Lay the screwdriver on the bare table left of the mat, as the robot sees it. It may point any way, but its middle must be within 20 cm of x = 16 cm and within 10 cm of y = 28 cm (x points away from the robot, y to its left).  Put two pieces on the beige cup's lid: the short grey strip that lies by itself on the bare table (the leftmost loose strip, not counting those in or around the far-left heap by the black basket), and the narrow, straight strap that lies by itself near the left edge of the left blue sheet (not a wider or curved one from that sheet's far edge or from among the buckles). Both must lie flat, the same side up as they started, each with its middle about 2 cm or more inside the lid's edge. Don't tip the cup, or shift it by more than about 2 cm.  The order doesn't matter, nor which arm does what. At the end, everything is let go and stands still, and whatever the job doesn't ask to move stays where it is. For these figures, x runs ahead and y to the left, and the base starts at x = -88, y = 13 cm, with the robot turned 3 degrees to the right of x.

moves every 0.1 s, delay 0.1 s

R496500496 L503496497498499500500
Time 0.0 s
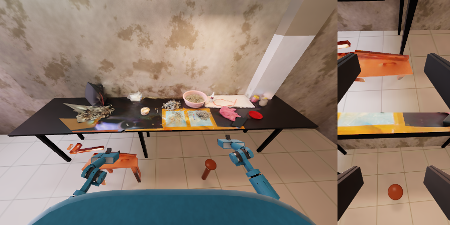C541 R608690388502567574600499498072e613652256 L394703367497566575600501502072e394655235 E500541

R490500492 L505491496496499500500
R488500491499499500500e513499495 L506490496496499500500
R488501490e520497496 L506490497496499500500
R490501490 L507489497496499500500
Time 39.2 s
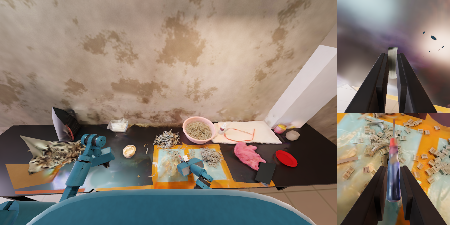C541 R523700348475576560592500539014e595654251 L394701343501600500593499537008e396650272 E500541

R490500499500497500490 L503499505500502500500
R487500500500496500490 L504499505500503500500
R486501499500496500490 L504499506500503500500
R485500499500496500490 L504499506500503500500
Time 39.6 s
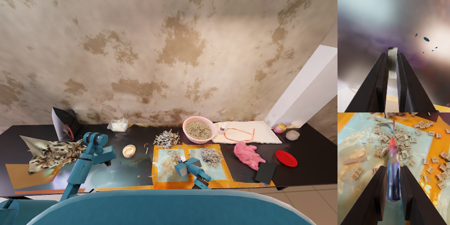C541 R518701348472576558590500544014e594654253 L395700345501600500594499534008e396649275 E500541

R486500498500495500490 L505499506500503500500
R486499499500495500490e503498511 L505499507500503500500
R487500499500496500490e502498513 L504499507500503500500
R491500500 L503499505
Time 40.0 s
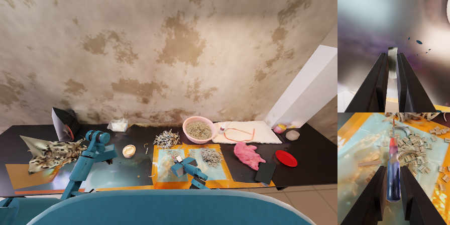C541 R511700347468576556587500550014e593653256 L397700348500600500596500530008e396648277 E500541

R490500499500497500490 L503500504501503500500
R486500499500495500490 L504500505501504500500
R486500500500496500490 L504499506500503500500
R486500499500496500490e501497513 L504499507500503500500
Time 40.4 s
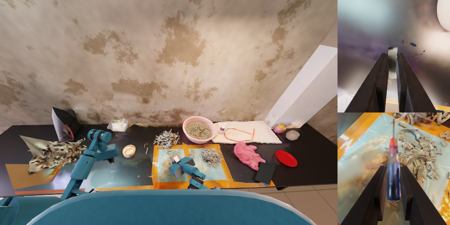C541 R507701347465577554584500554014e593652260 L399699350501600501597499525008e396648279 E500541

R486500499500496500490e503496515 L504500507500503500500
R488500500500496500490 L504500506500503500500
R487499499500496500490 L504499506500503500500
R490500499500497500490 L503499505
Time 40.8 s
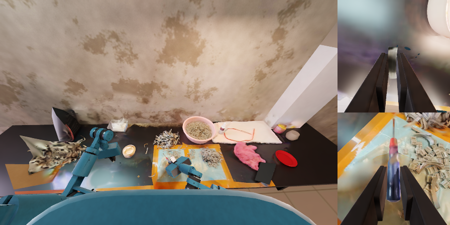C541 R501701346462577552580500560014e592651264 L401699353501600501598499521008e397646281 E500541

R489500499500496500490 L503500505500502501500
R487500499500496500490e501495514 L504500506500503500500
R486499499501496500490e501495516 L505499506500503500500
R486500500501495500490 L504499506500503500500
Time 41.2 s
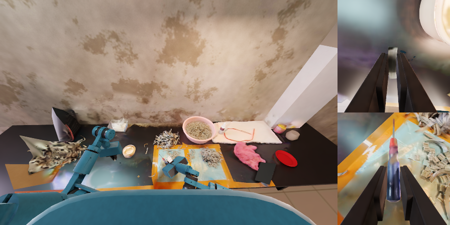C541 R495700346458576550576500565014e591649268 L402699355500600500599500517008e397645283 E500541

R487500499500496500490 L504500506500504500500
R488500499500496500490 L504500506500503500500
R486500499500496500490 L505499506500503500500
R489500500500497500490e499494515 L504499505
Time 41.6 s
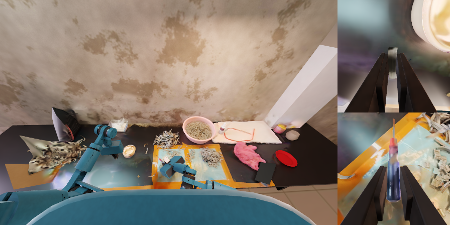C541 R490701345456576547572500569014e589648273 L404699358500600500599500512008e397644286 E500541

R489500499500496500490e501493517 L503500505500502500500
R488500500500496499490 L504500506500503500500
R487499500500496500490 L504500506500503500500
R486499499500495500490 L504499506500503500500
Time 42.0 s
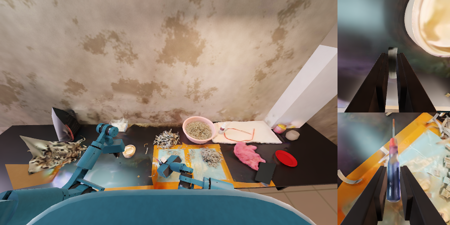C541 R484701345453576544568500573014e588645278 L406699360500600500600500508008e397643288 E500541

R486500499500496500490 L505499507500503500500
R486500499501496500490e497491516 L505499507500503500500
R486500498500496500490e498490519 L504500506500503500500
R490499501501496500490 L503500505
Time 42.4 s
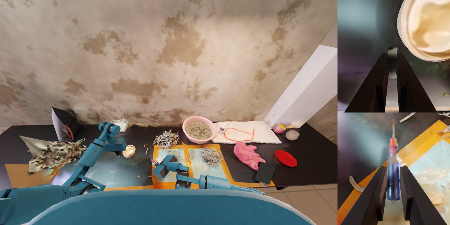C541 R478701344450576541563500578014e585642282 L408699363500600500600500504008e398641291 E500541

R490499500500496500490 L503499505500503500500
R488501499500496500490 L504499506500504500500
R486500499500496500490 L505500506500503500500
R486500498500496500490e494488517 L505500506500503500500
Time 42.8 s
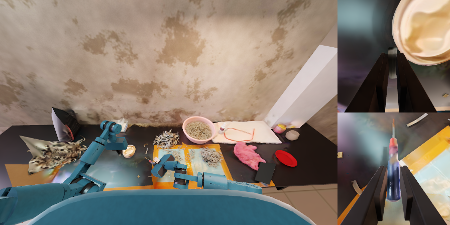C540 R473701344448577537558500581014e583639287 L409698365500600500600500499008e398640293 E500541

R486499499500496500490e494487519 L504499506500503500500
R487499501501496499490 L504499506500503500500
R487500500501496500490 L504500506500503500500
R489500499500496500490 L503500505
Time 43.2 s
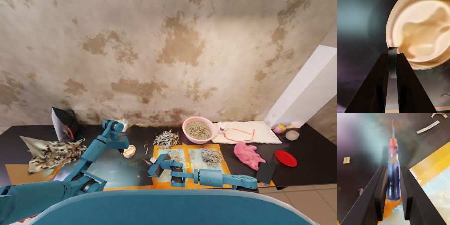C540 R467701343445576534553500585014e580635292 L411698368500600500600500495008e398638295 E500541

R491500500e495488514 L503499505500502500500
R491500499500497500490e495487515 L503500504
R492499500501496500490 L503500504500502500500
R492499501500498500490 L503500504
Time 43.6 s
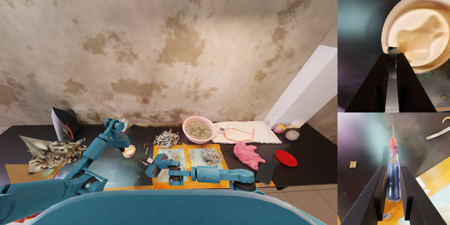C540 R463701343444576532549500587014e577631296 L412698369500600500600500492008e399637297 E500541

R493500500500498500490 L502499504501502500500
R493500499e496490510 L502499503e495498502
R494500499500498500490e496489512 L502500502500501500500
R496500500501497499490 L500500502
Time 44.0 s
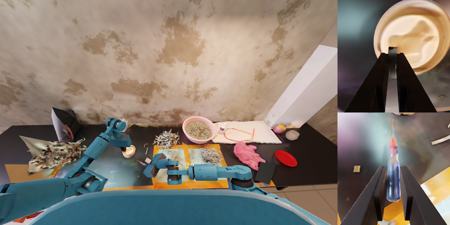C540 R460701342443576530546500589014e575629298 L414698371501600501599499489008e399636298 E500541

R496500501 L501500502500501500500
R495500500500499500490 L501500502
R496500500e497492507 L501500502500501500500
R497500499500499500490e497492508 L501500502
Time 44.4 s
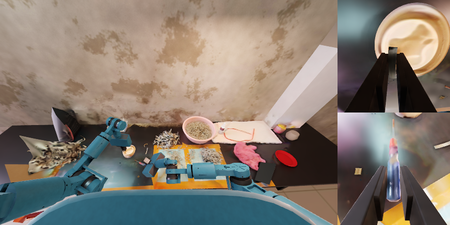C540 R458701342442576529545500589014e573627300 L415698372501600501599499488008e398635299 E500541

R497500500 L501500502500501500500
R497500500500499500490
R497500500 L501500501
R498500500 L501500501500501500500
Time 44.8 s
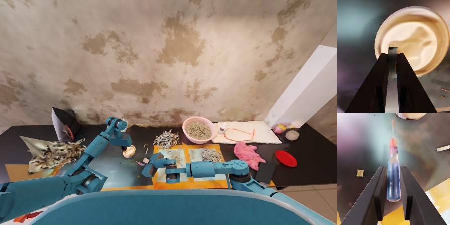C540 R457701342442576528544500590014e572625302 L415698372501600501599499488008e398635300 E500541

R498500500500499500490 L501500501
R498501500e498493506
R498500500500499500490e497493506 L501500501
R498500500 L501500502500501500500
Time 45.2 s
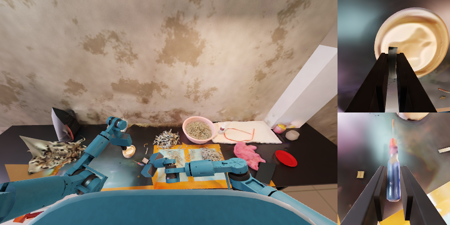C540 R456701342442576528543500590014e571623303 L415697372501600501599500487008e398634300 E500541

R497500500
R497500500500499500490
R498500500 L501500501
R498500500 L501500501500501500500
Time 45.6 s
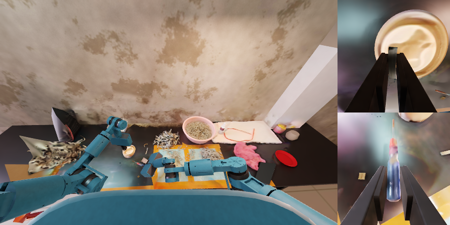C540 R455701342441576527542500591014e570622303 L415697373501600501599500486008e398634300 E500541

hold
hold
Re499496504
Re499496504
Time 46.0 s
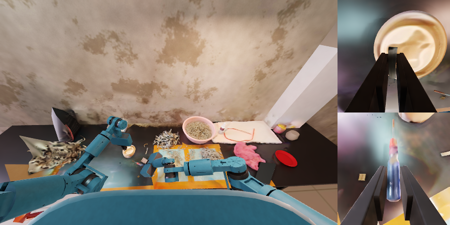C540 R454701342441576527542500591014e570622304 L415697373501600501599500485008e399634300 E500541

hold
hold
hold
hold
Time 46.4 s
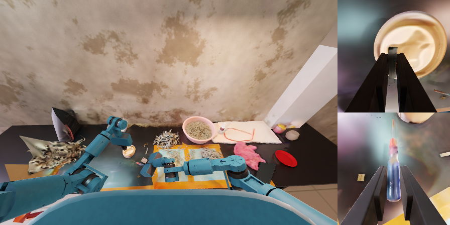C540 R454700342441576527542500591014e569621304 L415697373501600501599500485008e399634301 E500541

R500506500500499500490 L503504501
R500512500 L506507501
R500514500 L506507500499500501500
R500513499 L506506500
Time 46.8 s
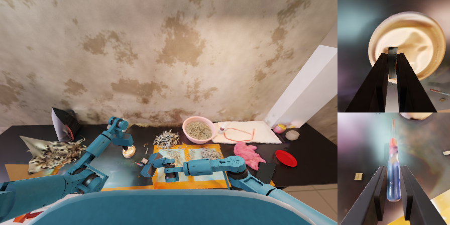C540 R454704342441576527541500591014e569622303 L417700373500600500599500485008e400634301 E500541

R500508499 L504503501
R500508500 L501505500
R500509500 L500508500
R500506499 L500506500
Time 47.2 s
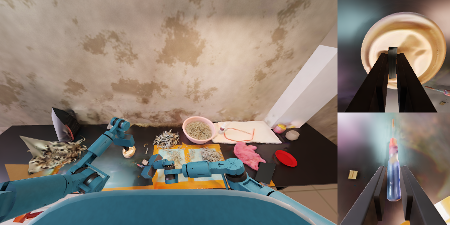C540 R454708342441576527541500591014e567623302 L418702374500600500599500485008e401633301 E500541

R500504500e497496503 L500503500
R500504500e497496503 L500503500
R501503501 L500503500
Le494500501
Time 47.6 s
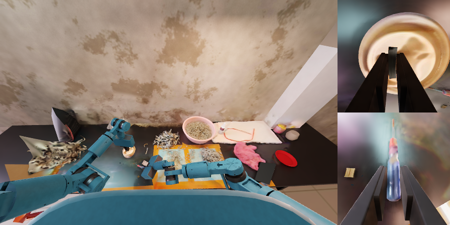C540 R454710342441576527541500591014e566622302 L418703374500600500599500485008e400633301 E500541

R500501500500499500515 L500501500500501500506e494500501
R500501500500499500515 L499500500500501500506
R500500501500500500509
hold
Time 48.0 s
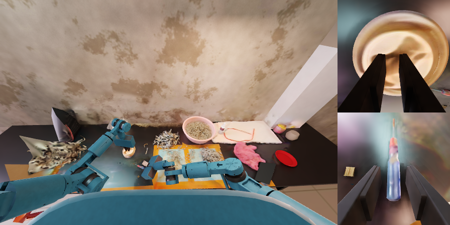C540 R454710342441576526540500592029e566622302 L419703374500600500599500484014e400633302 E500541

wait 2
R500495500 L500496500
R500490500 L500492500
R500488500 L500490500
R500487500 L500488500
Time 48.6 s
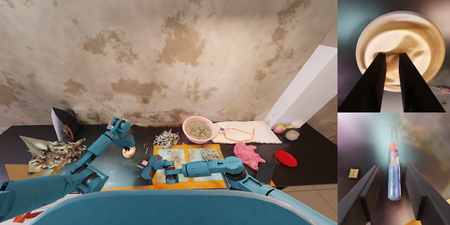C540 R454707341441576526540500592029e567621303 L419701373500600500599500484014e400633302 E500541

R500486500 L500488500
R500488501 L500490501
R500495501 L500495501
hold
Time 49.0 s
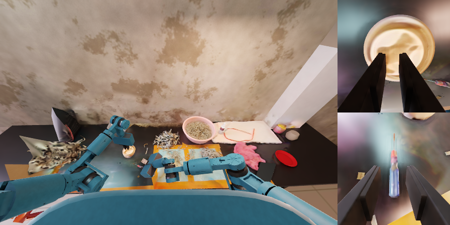C540 R454702342441576526540500592029e569620305 L419697374500600500599500484014e400633302 E500541

hold
hold
R506500500500501500500 L505501498500501500500
R512499499500502500500 L511501496500502500500
R514500500500503500500 L512501496500503500500
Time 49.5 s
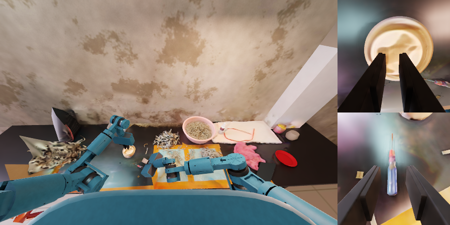C540 R457702342441576527541500591029e572620306 L420696374500600501598500483014e400633302 E500541

R513500500500503500500 L512501496500503500500
R514500500500502500500 L512501496500503500500
R514500500500502500500 L512501496500503500500
R514499500499503500500 L511500496500503500500
